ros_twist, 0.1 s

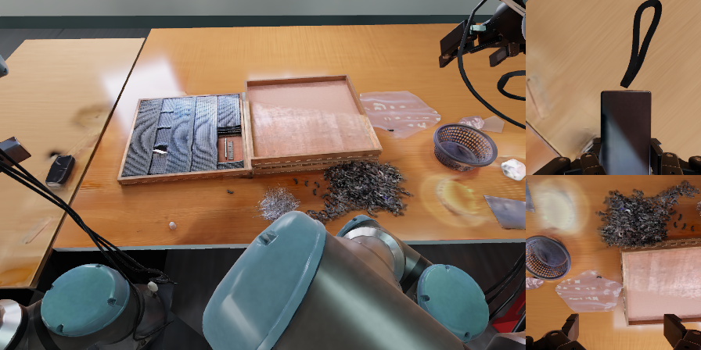R 373 -369 424, 49 -1 -87, -1 100 -2, 87. L 373 738 154, -1 -1 -100, 69 73 -1, 50. Camera -119 1 728, 60 2 -80, 1 -100 -1

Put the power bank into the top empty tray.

right_twist: {linear: {x: 0.000, y: 0.000, z: 0.000}, angular: {x: 0.00, y: 0.00, z: 0.00}}
right_gripper: {position: 0.087}
left_twist: {linear: {x: 0.080, y: -0.268, z: -0.002}, angular: {x: 0.00, y: 0.00, z: 0.00}}
left_gripper: {position: 0.010}
